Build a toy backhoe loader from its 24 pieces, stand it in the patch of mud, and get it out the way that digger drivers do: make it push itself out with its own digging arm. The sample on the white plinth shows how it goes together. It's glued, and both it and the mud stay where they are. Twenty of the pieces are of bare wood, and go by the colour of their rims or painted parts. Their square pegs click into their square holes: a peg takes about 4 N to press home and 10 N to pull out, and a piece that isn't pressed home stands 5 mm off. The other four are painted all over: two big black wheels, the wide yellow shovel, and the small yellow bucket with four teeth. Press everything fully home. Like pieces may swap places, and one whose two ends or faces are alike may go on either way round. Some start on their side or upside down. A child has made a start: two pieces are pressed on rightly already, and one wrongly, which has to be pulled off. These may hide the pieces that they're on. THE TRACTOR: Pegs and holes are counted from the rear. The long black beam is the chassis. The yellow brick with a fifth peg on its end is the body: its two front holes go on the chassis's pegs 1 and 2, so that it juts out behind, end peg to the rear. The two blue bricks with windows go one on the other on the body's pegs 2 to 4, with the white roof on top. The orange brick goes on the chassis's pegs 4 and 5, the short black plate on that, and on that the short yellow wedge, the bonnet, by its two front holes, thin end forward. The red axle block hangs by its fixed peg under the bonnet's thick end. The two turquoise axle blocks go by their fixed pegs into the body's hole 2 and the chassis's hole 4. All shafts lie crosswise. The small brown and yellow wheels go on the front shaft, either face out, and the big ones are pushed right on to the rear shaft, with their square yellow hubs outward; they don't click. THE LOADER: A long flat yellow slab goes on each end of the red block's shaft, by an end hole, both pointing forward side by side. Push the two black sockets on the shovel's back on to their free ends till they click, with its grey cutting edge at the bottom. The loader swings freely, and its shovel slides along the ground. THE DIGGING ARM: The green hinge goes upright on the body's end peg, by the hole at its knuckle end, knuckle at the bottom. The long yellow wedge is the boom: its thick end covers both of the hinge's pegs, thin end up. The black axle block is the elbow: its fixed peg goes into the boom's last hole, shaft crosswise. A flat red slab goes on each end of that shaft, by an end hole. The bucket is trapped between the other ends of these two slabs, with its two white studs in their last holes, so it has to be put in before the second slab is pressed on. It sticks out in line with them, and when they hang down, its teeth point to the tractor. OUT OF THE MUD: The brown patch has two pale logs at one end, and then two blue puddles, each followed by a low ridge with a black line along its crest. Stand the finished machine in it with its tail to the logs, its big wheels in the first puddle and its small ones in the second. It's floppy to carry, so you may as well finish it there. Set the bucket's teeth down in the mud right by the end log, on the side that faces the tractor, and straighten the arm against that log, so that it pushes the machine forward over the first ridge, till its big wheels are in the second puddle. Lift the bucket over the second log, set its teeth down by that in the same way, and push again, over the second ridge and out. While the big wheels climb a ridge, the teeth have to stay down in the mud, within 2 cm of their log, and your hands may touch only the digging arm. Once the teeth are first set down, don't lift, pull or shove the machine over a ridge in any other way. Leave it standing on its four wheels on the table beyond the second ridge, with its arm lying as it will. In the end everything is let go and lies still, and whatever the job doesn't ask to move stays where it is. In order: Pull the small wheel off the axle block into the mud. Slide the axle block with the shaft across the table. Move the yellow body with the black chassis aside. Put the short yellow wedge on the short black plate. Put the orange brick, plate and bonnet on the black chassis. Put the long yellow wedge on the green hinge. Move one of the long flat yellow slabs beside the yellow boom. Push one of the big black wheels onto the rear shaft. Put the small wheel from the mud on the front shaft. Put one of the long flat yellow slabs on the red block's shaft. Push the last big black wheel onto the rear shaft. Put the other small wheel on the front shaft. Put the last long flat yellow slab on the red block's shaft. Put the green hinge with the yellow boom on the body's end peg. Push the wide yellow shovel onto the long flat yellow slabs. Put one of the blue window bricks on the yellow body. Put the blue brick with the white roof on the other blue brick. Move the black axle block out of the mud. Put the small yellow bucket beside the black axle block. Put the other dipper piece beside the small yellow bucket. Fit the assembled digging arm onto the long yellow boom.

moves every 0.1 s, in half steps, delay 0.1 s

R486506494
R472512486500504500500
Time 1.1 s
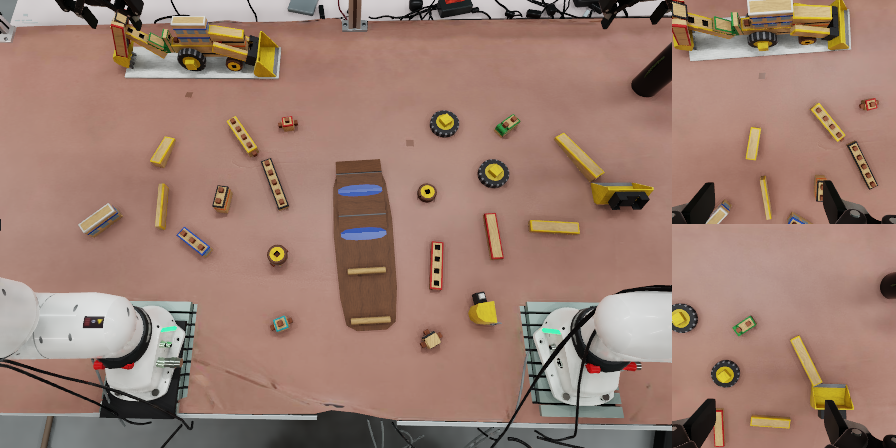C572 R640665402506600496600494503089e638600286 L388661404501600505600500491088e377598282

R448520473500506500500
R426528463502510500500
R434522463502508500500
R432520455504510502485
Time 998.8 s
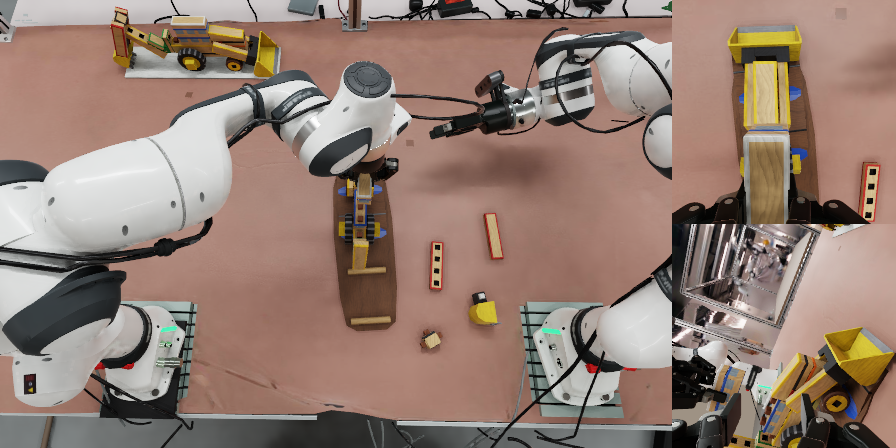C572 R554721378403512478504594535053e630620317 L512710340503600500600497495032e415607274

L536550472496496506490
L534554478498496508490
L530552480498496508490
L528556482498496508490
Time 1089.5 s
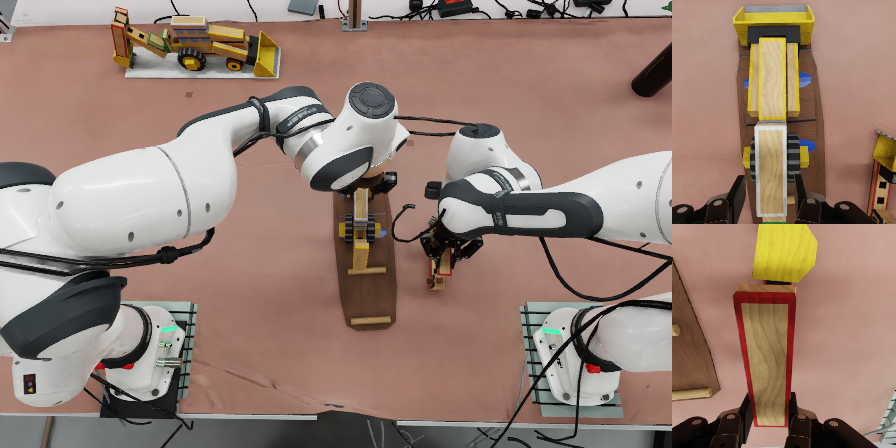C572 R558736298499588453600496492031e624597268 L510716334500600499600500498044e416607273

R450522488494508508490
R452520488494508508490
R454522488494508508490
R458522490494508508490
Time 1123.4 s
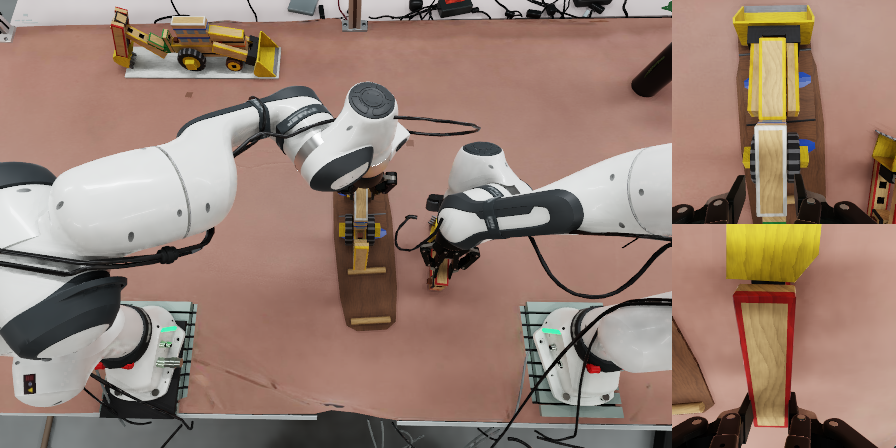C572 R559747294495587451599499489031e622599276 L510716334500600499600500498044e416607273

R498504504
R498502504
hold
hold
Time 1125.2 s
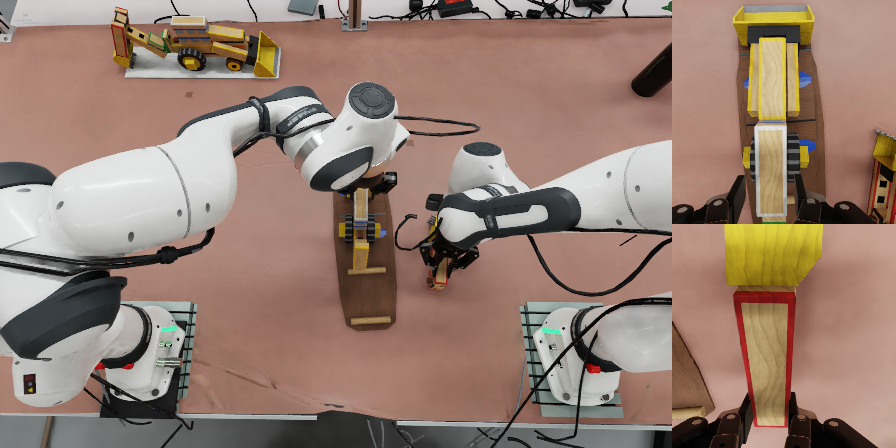C572 R558749295494587452599500488031e622599277 L510716334500600499600500498044e416607273

R498508496
R498508496
R498510496
R498510496
R498510496
R498510496
R498510496
R498510496
R498510496
R498510496
R498510496
R498506496
R498504498
R498500496
R498498496
R498496496
R498492496
R500492498
R502492498
R502492498
R502492498
R502494498
R502496498
R502496498
R502498498
R502500498
hold
R502502498
R502504498
R502506498
R502506498
R502508498
R502510498
R502510498
R502510498
R502510498
R502510498
R502510498
R502510498
R502510498
R502510498
R502504496
R502498496
R496484496500500500490
R492468496
R480462498
R472458500
R470460500
R478468496
R482472492
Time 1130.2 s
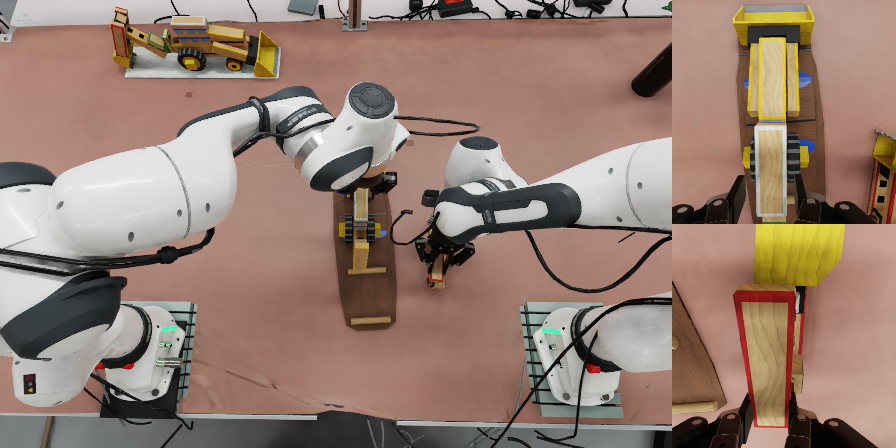C572 R555746297493587451599501488031e622599277 L510716334500600499600500498044e416607273

R484474490500498496490
R482474490
R482476490
R484478490
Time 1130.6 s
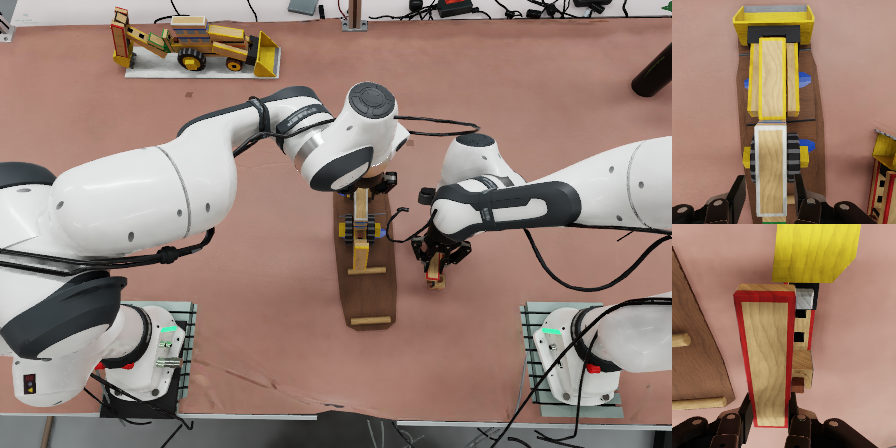C572 R552744297492587451599502487031e622599277 L510716334500600499600500498044e416607273

R486480490
R490482490
R494484490
R496486488
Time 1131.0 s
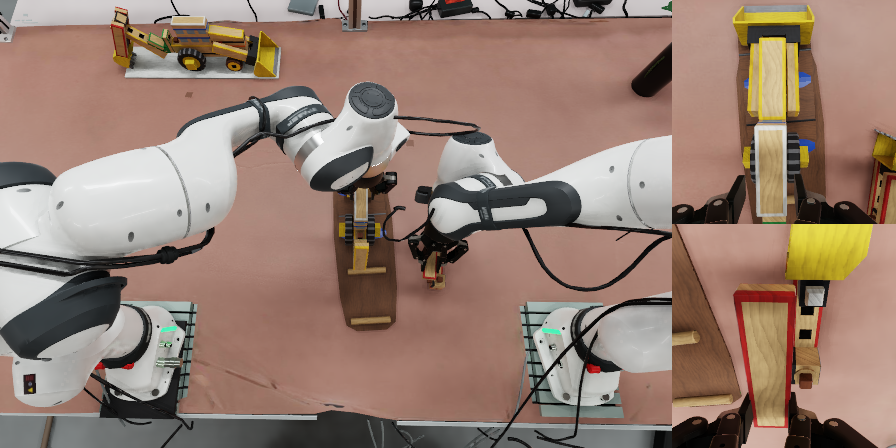C572 R551742298492587451599502487031e621599277 L510716334500600499600500498044e416607273

R498488488
R498488488
R498490490
R500492494
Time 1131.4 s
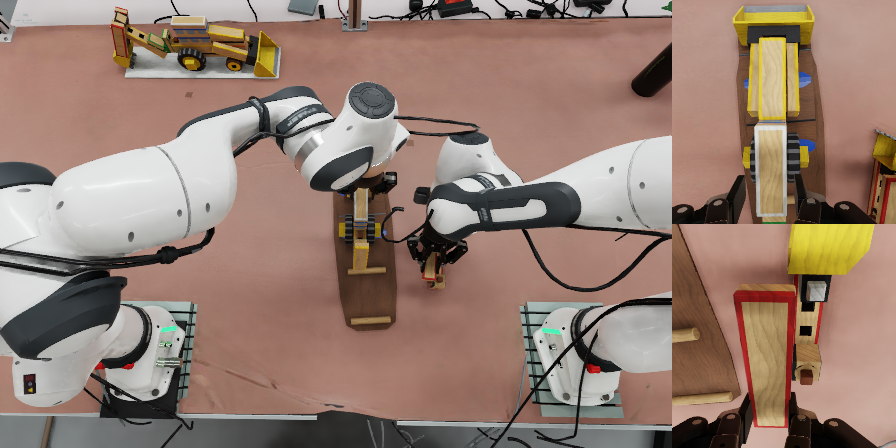C572 R550742297494587451599500488031e621599277 L510716334500600499600500498044e416607273

R502494498
R504496500
R504496502
R504498502
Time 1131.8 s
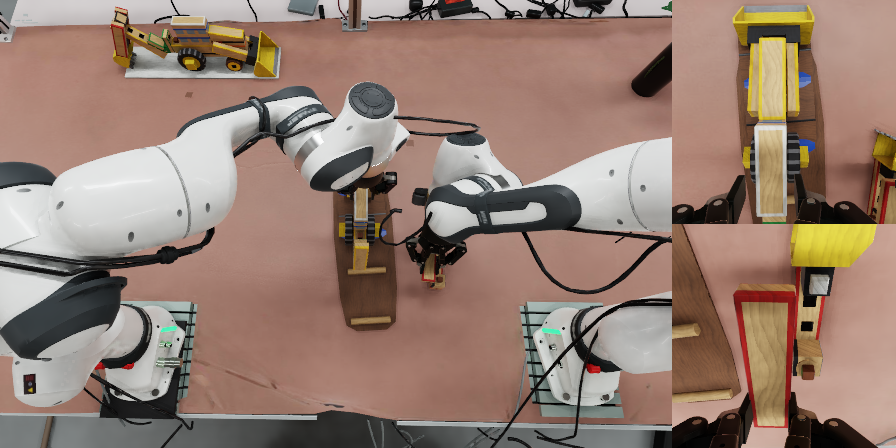C572 R550741296495587451599500489031e621599276 L510716334500600499600500498044e416607273

R504500500
R504502500
R504502500
R504504500
R504504500
R504502500
hold
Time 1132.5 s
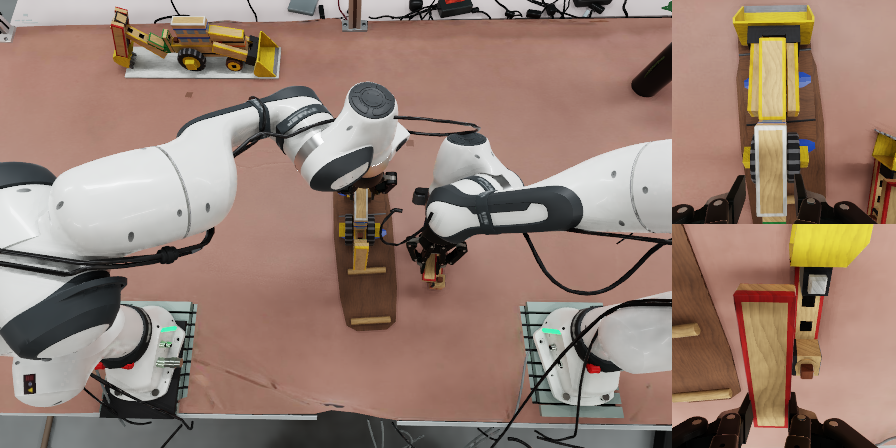C572 R550741296495587451599499489031e621599275 L510716334500600499600500498044e416607273

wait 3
R506504500
R514508498
R528518492
R536522490
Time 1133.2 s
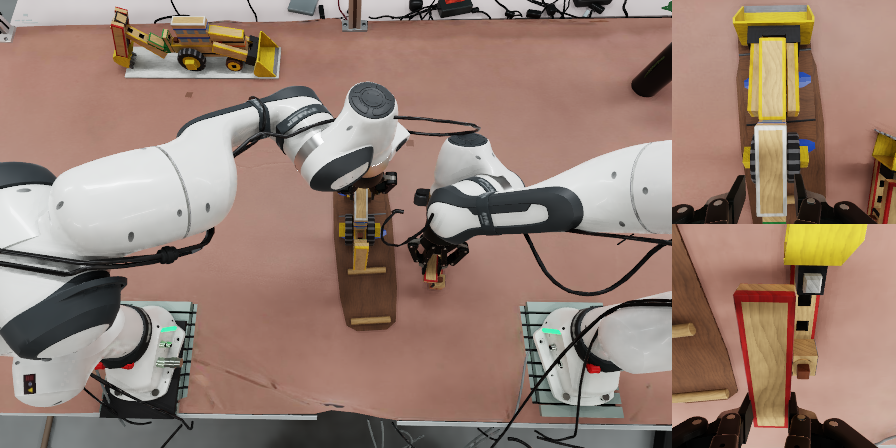C572 R551741295496587451599499488031e621599275 L510716334500600499600500498044e416607273

R536522490
R530522492504498506490
R522518494504498506490
R512512496502500508490
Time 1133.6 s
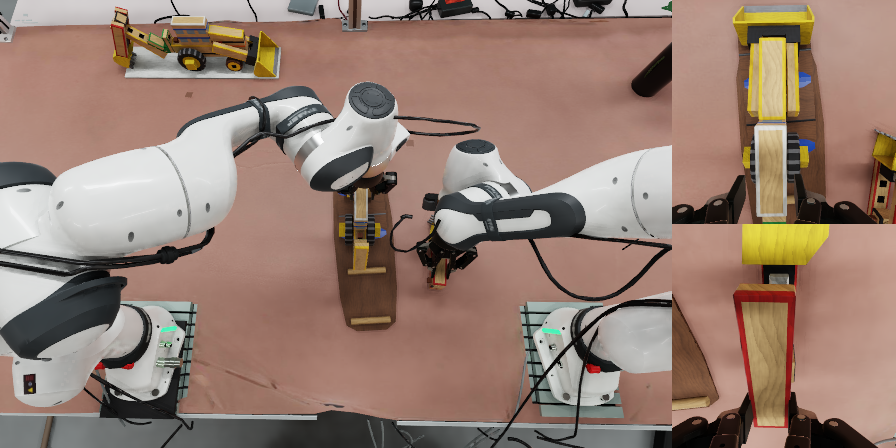C572 R557745294497587451599497489031e622599274 L510716334500600499600500498044e416607273

R504510496502500508490
R498510498500500508490
R494510498500500508490
R490510498498500508490
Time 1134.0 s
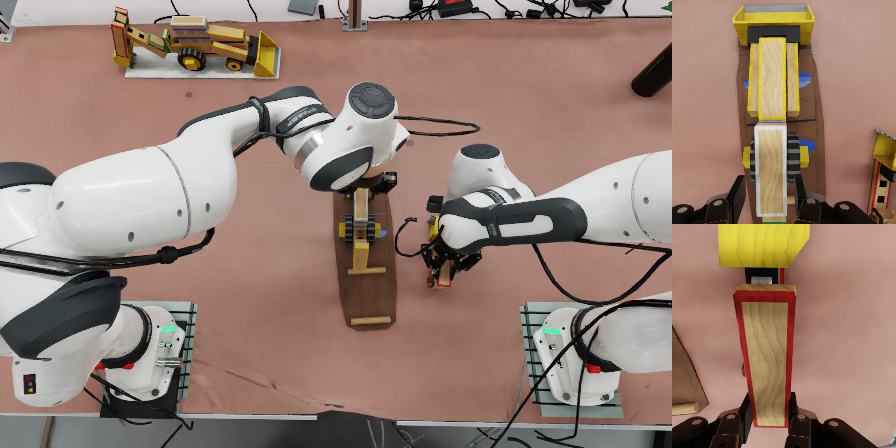C572 R560746294498588453599496489031e622598273 L510716334500600499600500498044e416607273

R490508500498500508490
R488508502498500508490
R488508502498500508490
R488508504498500508490
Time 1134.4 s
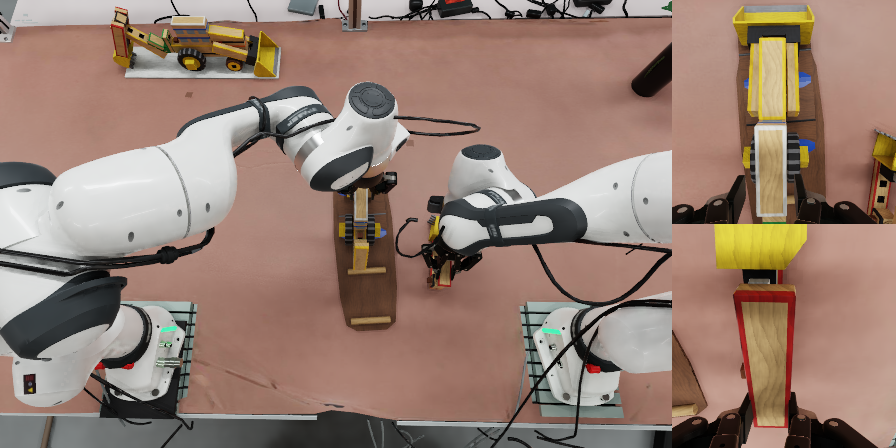C572 R560747294498588453599497489031e622598273 L510716334500600499600500498044e416607273

R490508504498500508490
R490508506496500508490
R490508506496500508490
R490510506496500508490
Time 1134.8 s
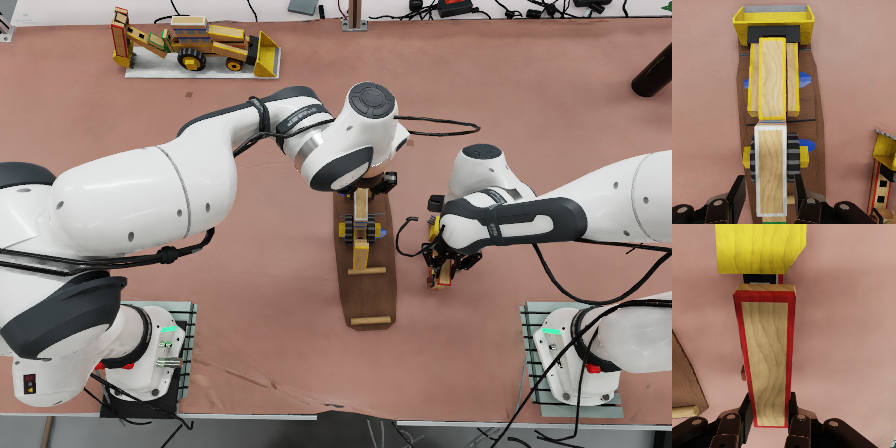C572 R560747295497589454599497489031e622598273 L510716334500600499600500498044e416607273

R488510504496500508490
R488510502496500506490
R486510500496498506490
R486510500496498506490
